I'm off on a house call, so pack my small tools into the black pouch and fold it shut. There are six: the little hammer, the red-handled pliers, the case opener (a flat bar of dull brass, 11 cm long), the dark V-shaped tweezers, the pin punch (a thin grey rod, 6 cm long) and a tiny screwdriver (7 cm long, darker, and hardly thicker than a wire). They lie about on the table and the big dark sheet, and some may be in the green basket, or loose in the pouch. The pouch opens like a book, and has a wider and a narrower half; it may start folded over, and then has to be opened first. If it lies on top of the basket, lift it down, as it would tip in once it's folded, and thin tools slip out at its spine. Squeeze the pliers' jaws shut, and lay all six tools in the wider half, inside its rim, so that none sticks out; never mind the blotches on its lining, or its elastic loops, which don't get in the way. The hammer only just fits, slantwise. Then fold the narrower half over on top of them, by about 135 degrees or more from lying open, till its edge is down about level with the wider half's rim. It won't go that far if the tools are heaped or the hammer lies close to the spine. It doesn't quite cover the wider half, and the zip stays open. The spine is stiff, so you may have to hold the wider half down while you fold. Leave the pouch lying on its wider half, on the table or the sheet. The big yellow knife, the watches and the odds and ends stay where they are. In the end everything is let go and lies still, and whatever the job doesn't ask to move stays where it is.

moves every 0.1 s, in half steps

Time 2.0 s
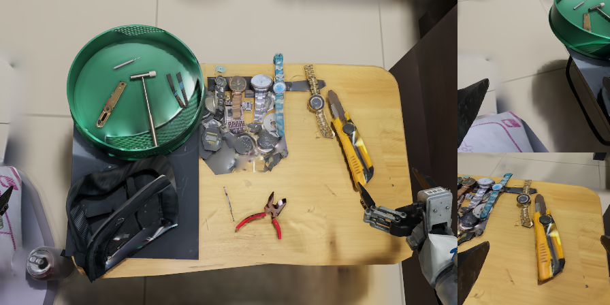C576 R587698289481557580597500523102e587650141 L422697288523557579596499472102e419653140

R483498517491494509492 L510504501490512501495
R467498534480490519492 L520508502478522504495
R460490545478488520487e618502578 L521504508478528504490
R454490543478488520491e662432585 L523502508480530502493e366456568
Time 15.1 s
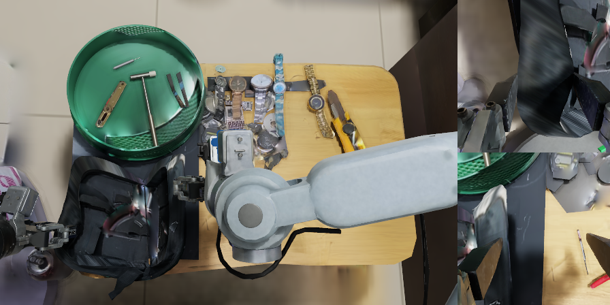C576 R511711286484595527599515507081e606610281 L452724269543588520590460485050e364591223

R515516493
R510514495
R510514497
R510516495e502490498
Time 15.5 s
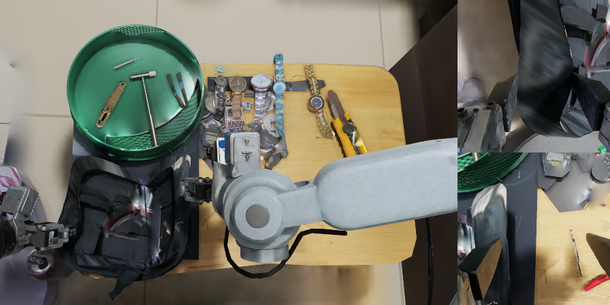C576 R513714286484595527599515507081e608610280 L452724269543588520590460485050e364591223

R508514495e498488502
R508512497
R508512499
R508512499
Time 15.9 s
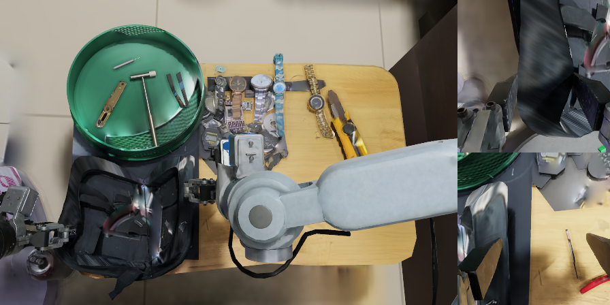C576 R515716286484595526599515507081e609609279 L452724269543588520590459485050e364591223

R506510498
R502506496
R500502496
hold
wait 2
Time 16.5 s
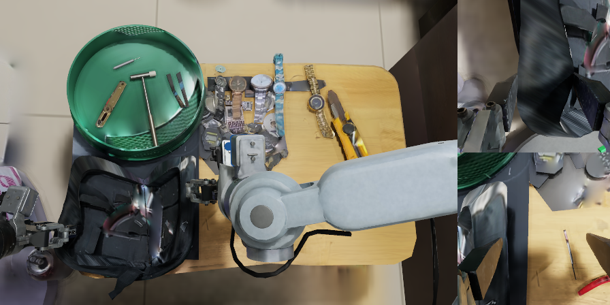C576 R515716286484595526599514507081e609609279 L452724269543588520590459485050e364591223

R510500495498500500475 L500500500500498500522
R521498492498498498475 L500500500500498500522
R523500486495490492469 L489476493500500500519
R517506483489484487481 L477450488500500498506
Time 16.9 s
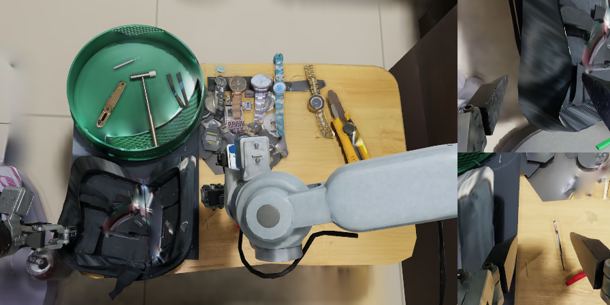C576 R519717283487597521599511511049e610608278 L450721268543588520590459485070e367584225

R517508487489484487475 L471438490502504502500
R517508493491486487483 L469436491502506506500
R510504495495490490490 L482454497502504504500
R506506498495492492485 L500474528506510506489
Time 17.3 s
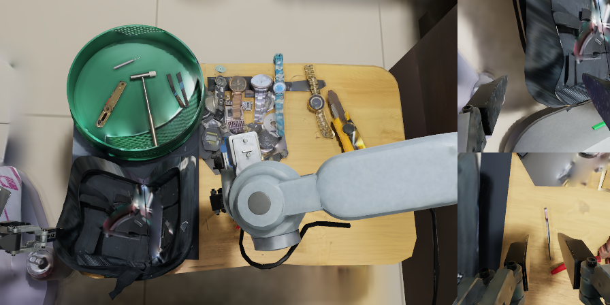C576 R521719281493599515598504519029e608606280 L445711267541589520591462482071e375565227

R508512495493490491486 L514482555505518508489
R510512499495490492491e494510506 L518482574507520511492
R508520501496496496500e496518504 L520490576507520511482
R500528504 L526496574507520509483
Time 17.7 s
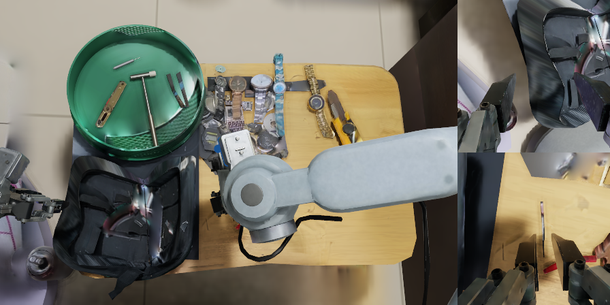C576 R523723280497599510597501525016e606608281 L448708281536592517590471467051e375568232

R500532504 L526500574507520509488
R500518502 L518500546504512504500e499522532
R500512502 L516500545504512506483e509514539
R498512504 L521502558503516508484
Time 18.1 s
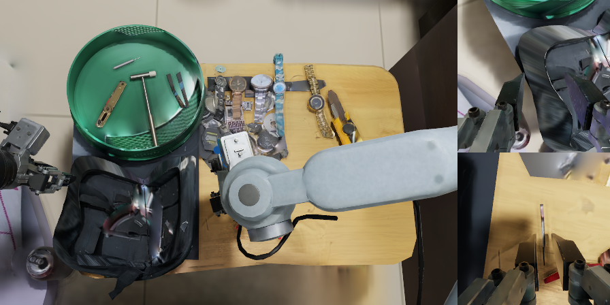C576 R523726280497599510597501525016e605610282 L452708289534593516587476458039e375572240

R500516504 L524502572505520510489
R500510502 L517502543504512506500
R500504502e489490507 L517502543504512504489
R498504504e487488509 L520504556501518508489
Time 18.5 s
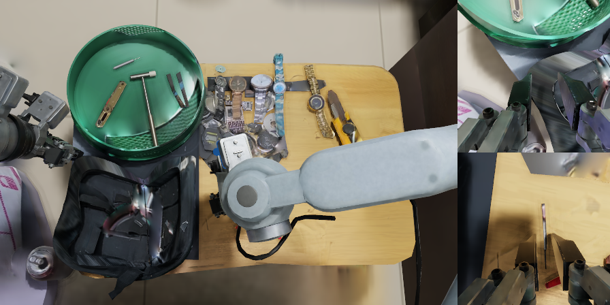C576 R523729280497600509597501525016e604611283 L456709302530594514582482446023e383570253

R500504506 L522502574505520510492
R502502504 L514500547504512506500
L515502543502512506500
L519504558501518508500e562486553
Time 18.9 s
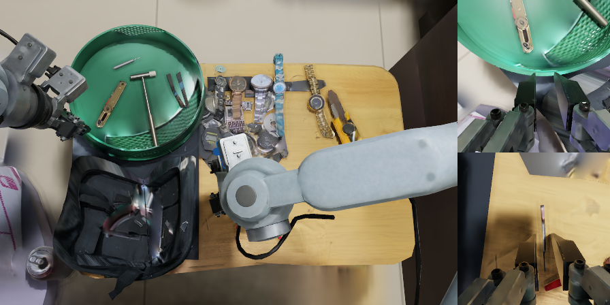C576 R523729280497600509597501525016e603610283 L459709311526596513578487438018e391569262

L524500574503520508500e573486560
L512502547504512506500
L512502547504512506500
Re492492505 L520504556501518508500
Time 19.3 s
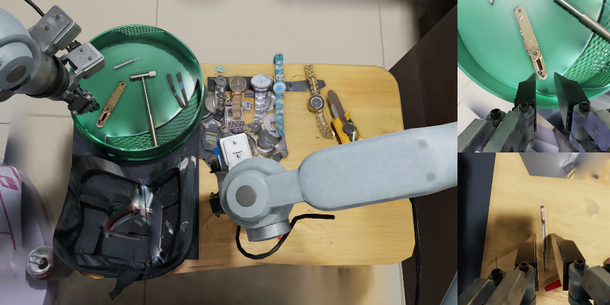C576 R523729280497599510597501525016e603610283 L463710323522597511569493428018e404567272

Re492492505 L526500574503520508500e578496548
L514502547502512504500e562490531
L508504549502512506500
L512506557499516508500
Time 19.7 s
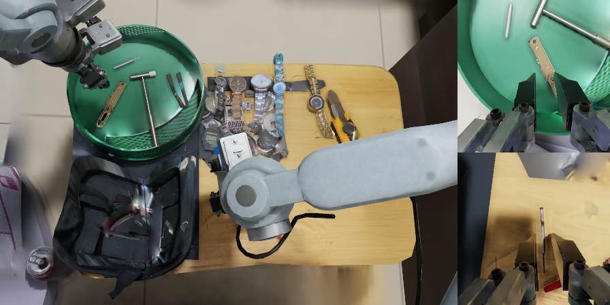C576 R523729280497599510597501525016e603609283 L466710334518598509560496420018e416567279

L521502566501518508500
L514502549504512506500
L511512533502510504500
L510522523500510504500e536518521
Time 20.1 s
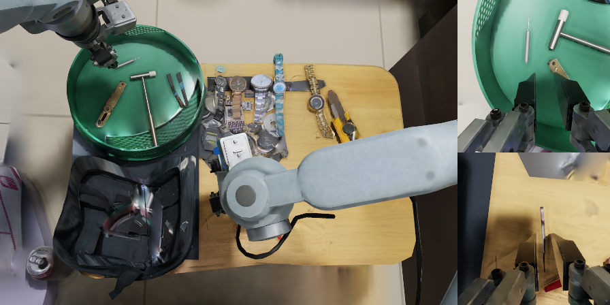C576 R523729280497599510597501525016e603609284 L469711343515599509552500415018e424570284

L510522523500510504500e534518521
L505518518500508504500
L503516514500506502500
L503514510
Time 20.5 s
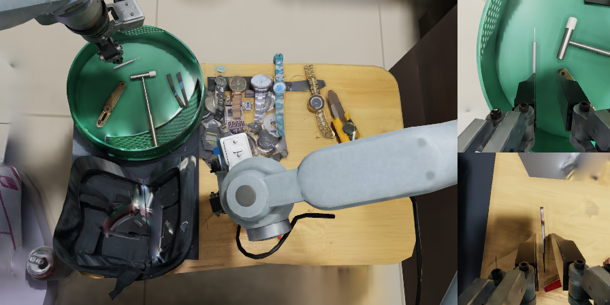C576 R523729280497599510597501525016e603609284 L471715346513599508547501412018e429573287

L503512508500504502500
L503510508
L506510506500504502500
L503510508500506502500
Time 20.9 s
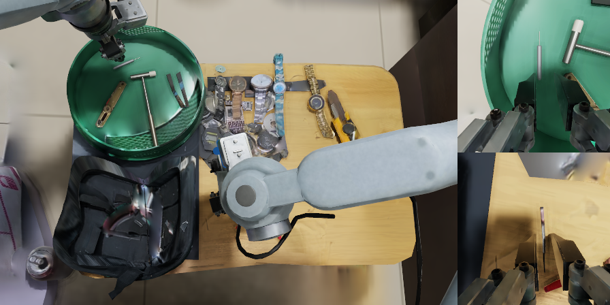C576 R523729280497599510597501525016e603609284 L471716348512599508545502411018e431575288

L504508504e494514506
L500504502e488510501
L504502498
L504500498
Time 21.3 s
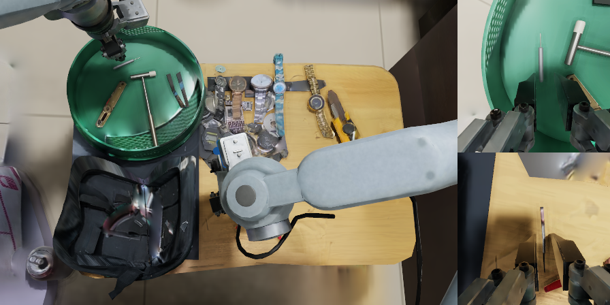C576 R523729280497599510597501525016e603609284 L471717348511599507544502410018e431576289

hold
hold
R500502500
R500504500
hold
hold
hold
hold
R498502500
R498504500
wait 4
R500502500
R500504500
R500504500
hold
hold
hold
R502504500
R502504500
hold
hold
R500504500
hold
R502504500
R502504500
R502504500
R502504500500500500492
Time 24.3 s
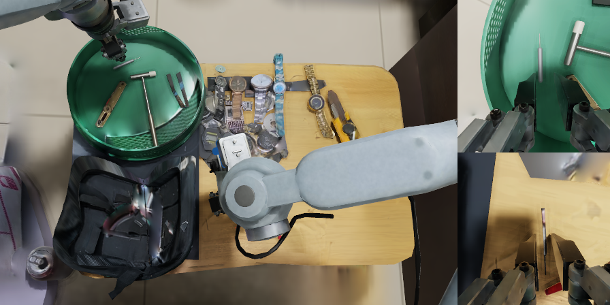C576 R523730281497599510597501525014e602609284 L471717348511599507544502410018e430576289

R500504500500500500492
R502504498500500498495
R504502498
R504502498
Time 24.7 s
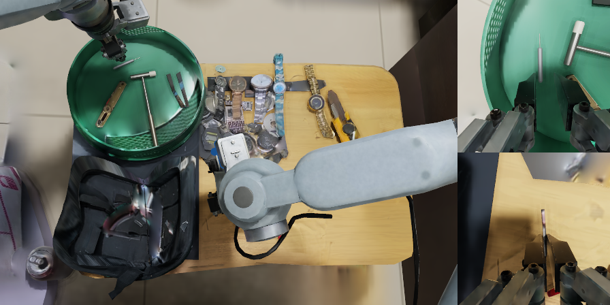C576 R522730281497599510597501525006e602609284 L471717348511599507544502410018e430576289

R504502498
R504502498
R504502498500500500494
R506502498500500500494
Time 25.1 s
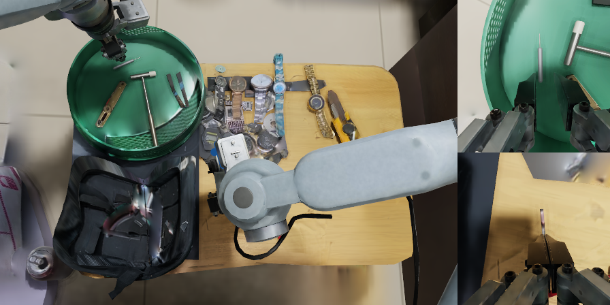C576 R522730281496599510597501525002e602609284 L471717348511599507544502410018e430576289

R506502498
R504500498
R504500498
R504476498
R504452498
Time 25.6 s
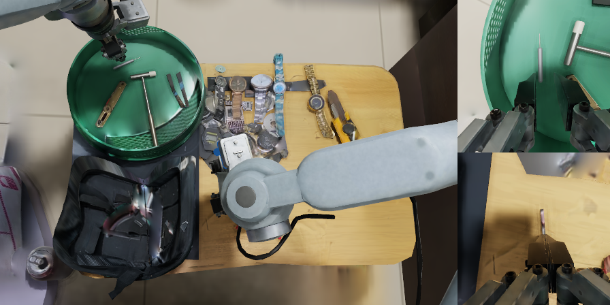C576 R524728280498600509597500524002e603608284 L471717348511599507544502410018e430576289

R494462504
R492484505
R496494500
R498496500
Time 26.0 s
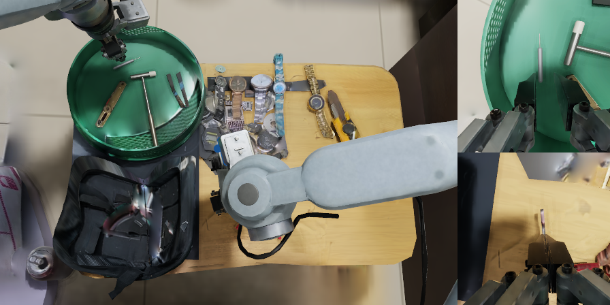C576 R523725280497599510597500525002e604606283 L471717348511599507544502410018e430576289

R498496500
R498496500
hold
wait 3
R500466500
